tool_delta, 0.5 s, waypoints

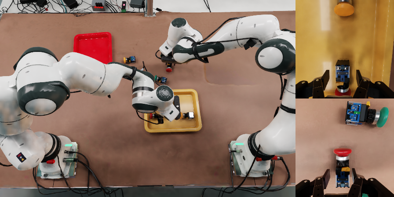R 145 1005 626, -1 100 -3, -99 -1 12, 52. L 62 998 270, 0 100 0, 3 0 -100, 61. Camera 1032, -1 94 35, 100 1 0

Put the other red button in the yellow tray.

R492507508502496501448 L487484443501501499499
